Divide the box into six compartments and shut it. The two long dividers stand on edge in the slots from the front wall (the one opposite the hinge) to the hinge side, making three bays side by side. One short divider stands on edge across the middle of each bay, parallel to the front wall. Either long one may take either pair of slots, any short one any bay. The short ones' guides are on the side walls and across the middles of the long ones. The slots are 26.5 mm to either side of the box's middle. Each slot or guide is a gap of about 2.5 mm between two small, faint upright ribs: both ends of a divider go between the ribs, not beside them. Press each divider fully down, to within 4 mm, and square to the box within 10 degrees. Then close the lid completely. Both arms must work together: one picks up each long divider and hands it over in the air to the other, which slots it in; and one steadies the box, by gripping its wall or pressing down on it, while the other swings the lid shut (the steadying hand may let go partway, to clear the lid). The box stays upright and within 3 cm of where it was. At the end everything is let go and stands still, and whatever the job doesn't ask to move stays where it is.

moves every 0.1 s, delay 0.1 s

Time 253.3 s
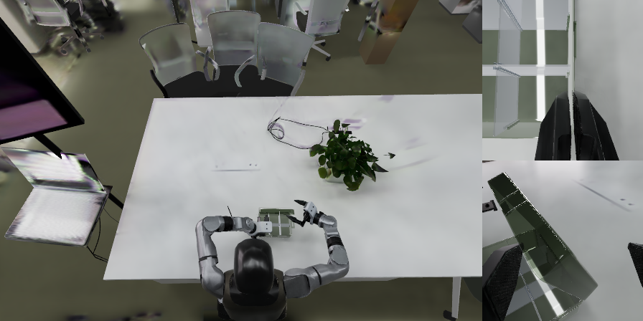C556 R555761357419525553555502584081e587731292 L528786332556583498496500400002e467719322

R491504496
R492504496
R493504497
R493505497
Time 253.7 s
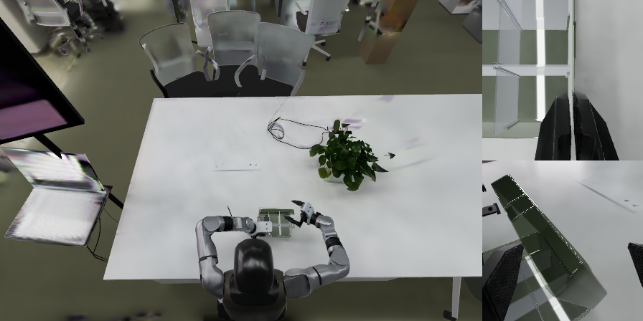C556 R552761357419525553555502584081e587731291 L528786332556583498496500400002e467719322

R493505497
R494504497
R497504497
R499504497
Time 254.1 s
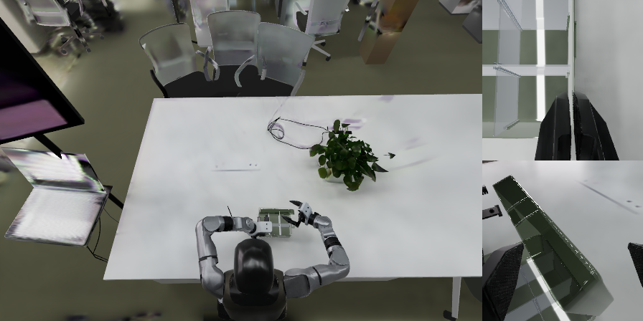C556 R550762357419525552555502584081e587731291 L528786332556583498496500400002e467719322

R500503497
R500503497
R499503497
R499503498
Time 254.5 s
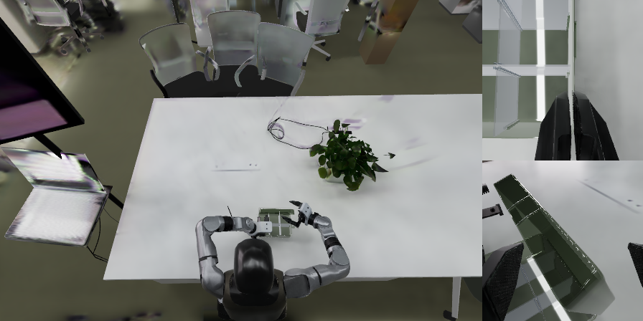C556 R550762356419526552554502584081e587731291 L528786332556583498496500400002e467719322

R500502499
hold
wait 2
L500500500500500500517
L500500500500500500517
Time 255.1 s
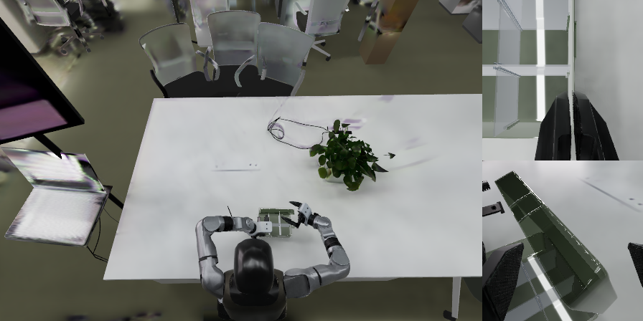C556 R550763356419527552554502584081e587731291 L528786332556583497496499400006e467719322

L501499501501500499512
L502497504
L501497503
L501498503
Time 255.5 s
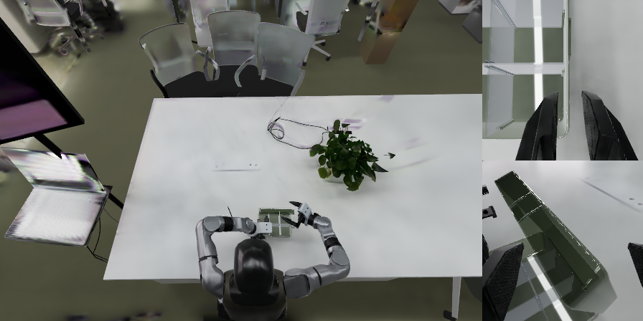C556 R550763356419527552554502584081e587731291 L528786331556583496495499400017e467720322

L501498503
L500493502
L500487501
L500483499
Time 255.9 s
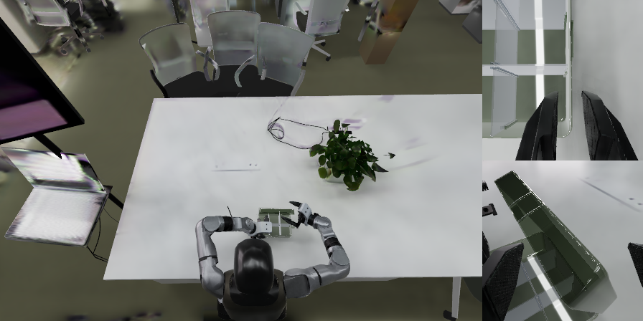C556 R550763356419527552554502584081e587731291 L528784333556583498495501400017e467719322

L501487498
L501493498
L501497499
L500498500
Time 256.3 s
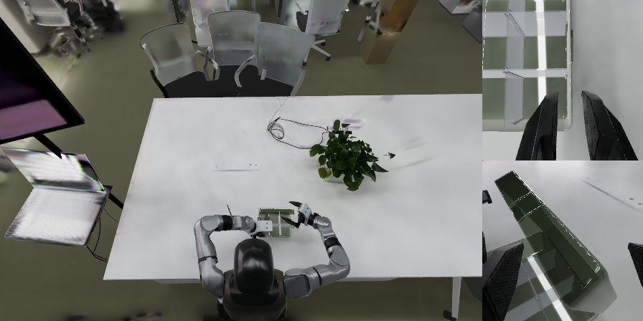C556 R550763356419527552554502584081e587731291 L528782332556583498495501400017e466716322

L500498500
L496497501e497497499
L483493502500500501500e487492496
L468488502e474487491
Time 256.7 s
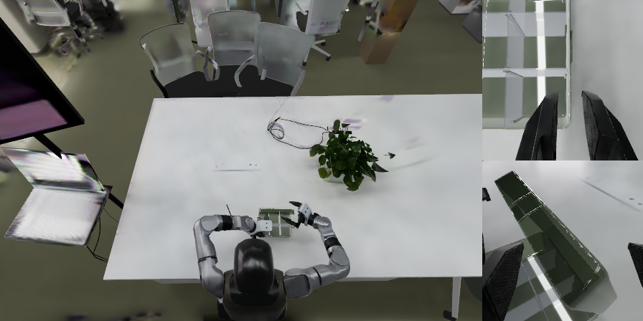C556 R550763356419527552554502584081e587731291 L526780333556583498496500400017e463714321

L458486498e465484486
L459485491e465485482
L466488487e470488481
L477493487499503500500e480493486
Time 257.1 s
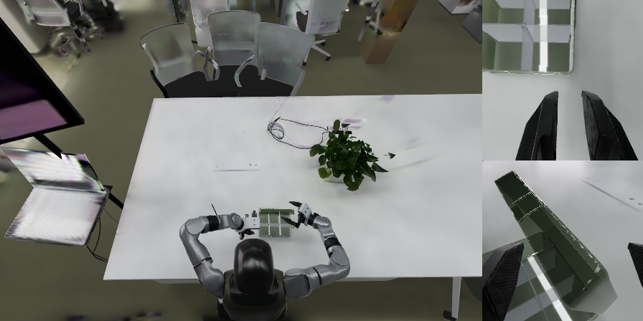C556 R550763356419527552554502584081e587731291 L511773333556583499498501400017e453709316

L490498491e491497494
L497501495
L499502498
L499502499
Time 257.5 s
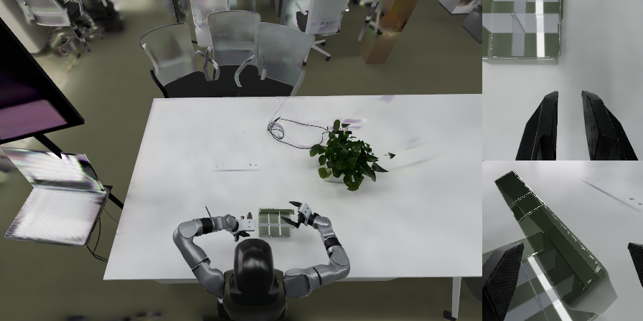C556 R550763356419527552554502584081e587731291 L509772330557582497496500400017e449708313

L499502499
L499502499
hold
hold
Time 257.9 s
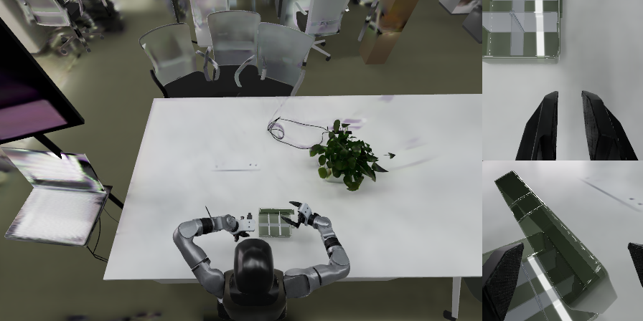C556 R550763356419527552554502584081e587731290 L509773330556582497495500400017e449708313

hold
R497502485500497499500
R493504470499495497500
R490502464499493497500
R490504469499492496500
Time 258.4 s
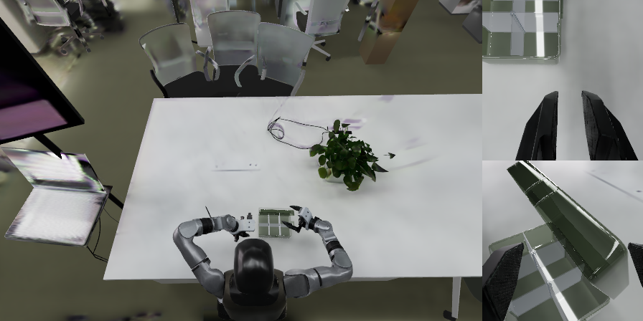C556 R550765348418531549552502585080e589728287 L509773330556583497495500400017e449708313

R492509472498492495500
R494509467496492492500
R493505461495492490500
R493501468497493493500
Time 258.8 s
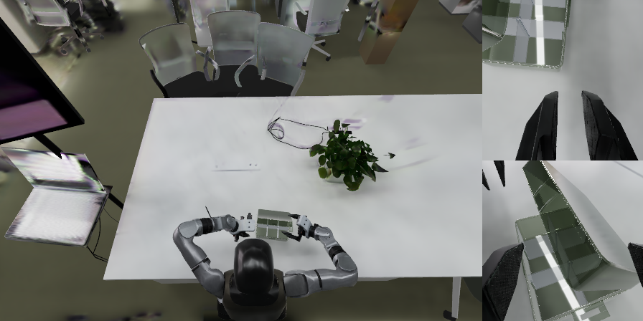C556 R548767337418540540544502590080e590723283 L509773330556583497495500400017e449708313

R493509475497494493500
R496517481496495492500
R499518483496496492500
R500518486496498494500
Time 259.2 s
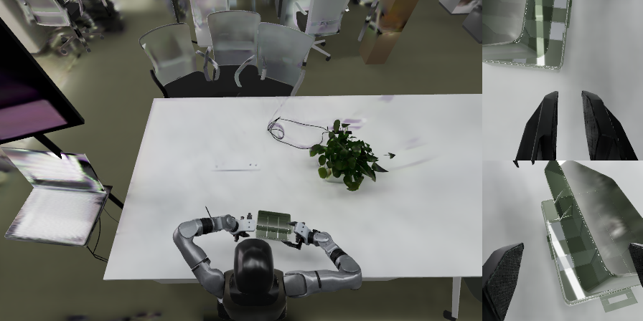C556 R547770330419548533539501592080e591719281 L509773330556583497495500400017e449708313

R501516488497499496500
R500515490498499496500
R499512491498499497500
R499510494
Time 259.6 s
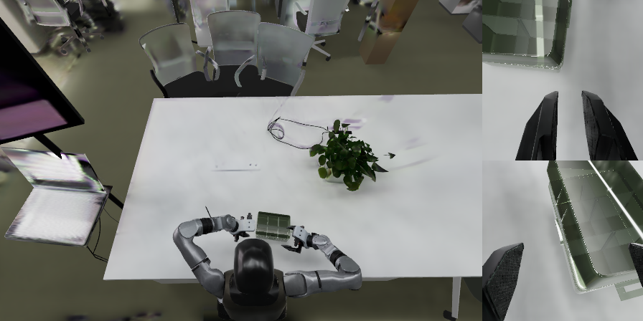C556 R547775328421553532538500593080e591720281 L509773330556583497495500400017e449708313

R499510495
R500510496
R502508497
R501507497
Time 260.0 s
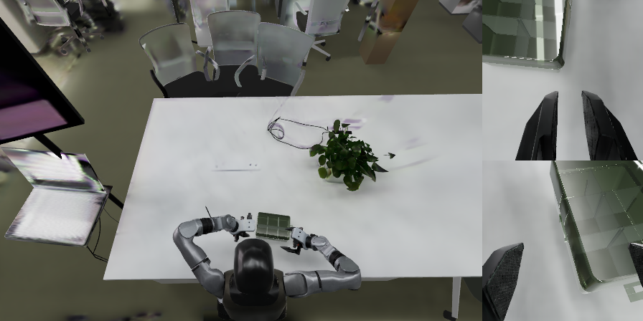C556 R547777327421553531537501593080e591721281 L509773330556583497495500400017e449708313

R500507497
R500507497
R501506497
R501504497
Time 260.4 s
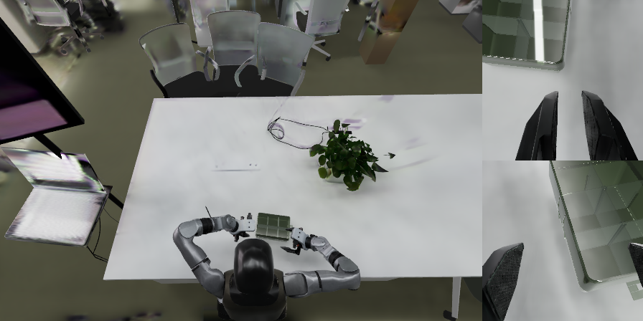C556 R546778327421553532537500593080e591722281 L509773330556583497495500400017e449708313

R501504497
R500503496
R500503496
R501503496
R501503497
R501503497
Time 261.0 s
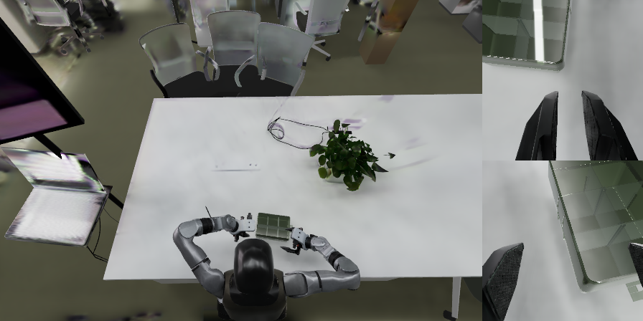C556 R546779327421552532538500593080e591723281 L509773330556583497495500400017e449708313

R501503498
R501503498
R501503498
R501502498
R501502498
R501502499
R501502499
R501501499
R500501498
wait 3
R500502499
R500503500
R500503500
R500503500
R500503499
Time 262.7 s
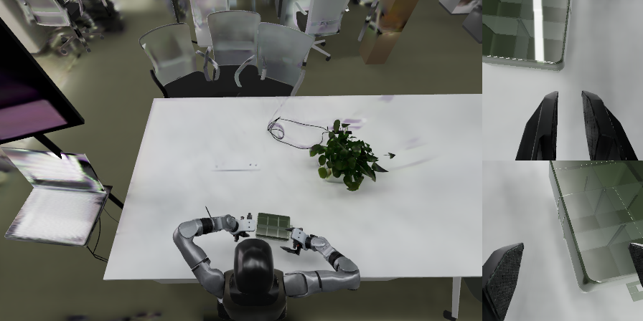C556 R546779327421552532537500593080e591722281 L509773330556583497495500400017e449708313

R499502500
R499502500
R500502500
R500503500
R500503500
R500503500
R500503500
R500503500
R500503499
R500503499
R500491500
R500479500500500500500
R509473497
R515467498504501503500
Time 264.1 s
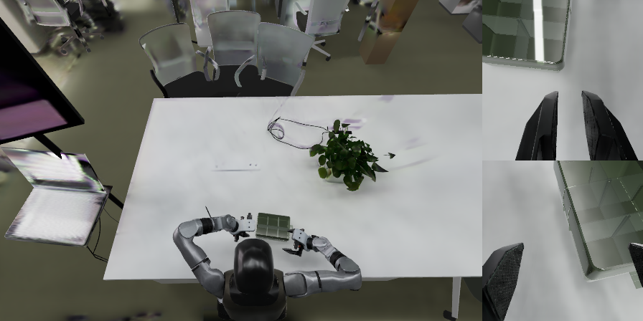C556 R550777323424558528537504593080e590718280 L509773330556583497495500400017e449708313

R518462500507500505500
R520461501507500504500
R512471505507501504500
R504481509507501503500
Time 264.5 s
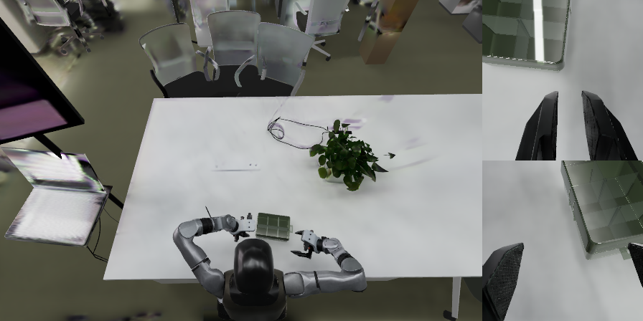C556 R557768320422557528537505593080e589710279 L509773330556583497495500400017e449708313

R498489510507501503500
R498491510506501502500
R498490510506501502500
R498491510506501502500
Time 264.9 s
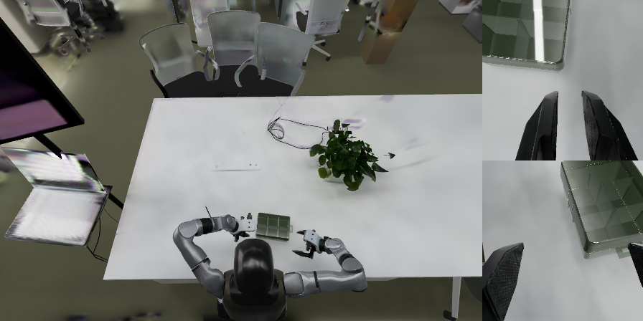C556 R557767320422555528537505593080e589709278 L509773330556583497495500400018e449708313

R498492508505500501500
R499494506504500501500
R500497503
R500498502
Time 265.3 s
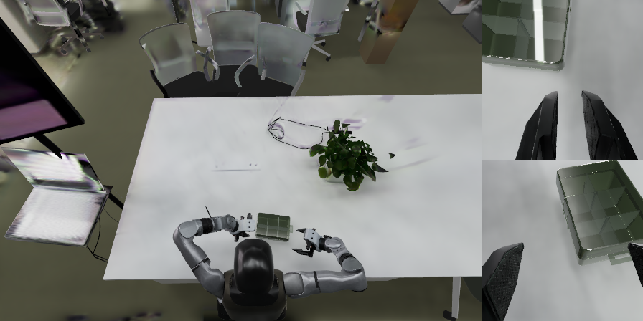C556 R557765322421553531537501593080e589709278 L509773330556583497495500400018e449708313

hold
hold
hold
hold
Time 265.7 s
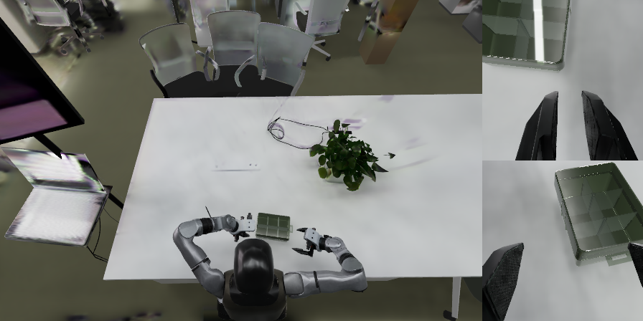C556 R557765322421553531537501593080e589709278 L509773330556583497495500400018e449708313

hold
hold
hold
hold
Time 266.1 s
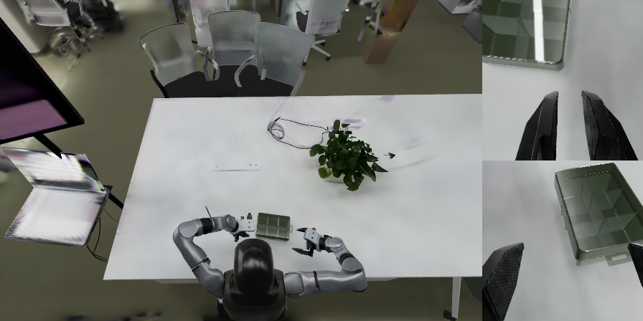C556 R557765322421553531537501593080e589709278 L509773330556583497495500400018e449708313

hold
hold
hold
hold
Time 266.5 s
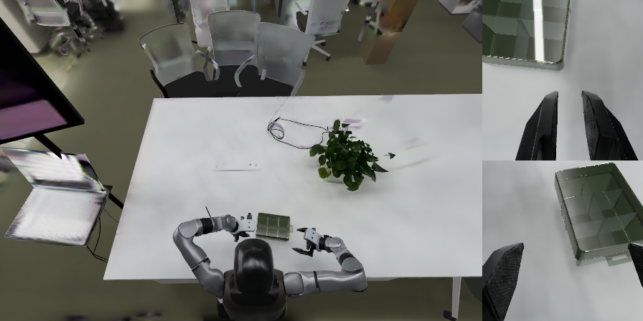C556 R557765322421553531537501593080e589709278 L509773330556583497495500400018e449708313

done
